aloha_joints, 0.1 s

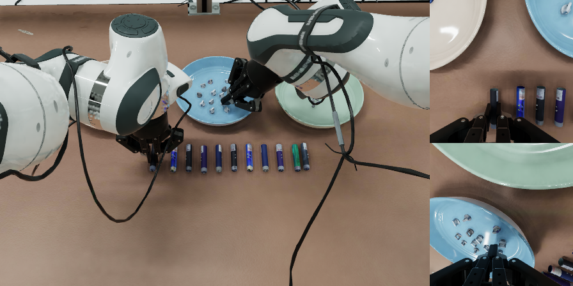R joints 36 55 -6 -79 59 145 58, 652 -46 32, 10 56 -82, -93 -23 -27, 3. L joints -64 46 29 -97 -30 132 -21, 515 111 21, 0 2 -100, -2 -100 -2, 12. Camera -8 -2 854, 55 -1 -83, -1 -100 1
[-1.123, 0.803, 0.511, -1.690, -0.518, 2.312, -0.359, 0.14, 0.627, 0.960, -0.105, -1.372, 1.034, 2.538, 1.016, 0.03]

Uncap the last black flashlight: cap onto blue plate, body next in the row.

[-1.113, 0.815, 0.495, -1.673, -0.538, 2.323, -0.355, 0.00, 0.611, 0.972, -0.085, -1.358, 1.067, 2.563, 0.986, 0.00]
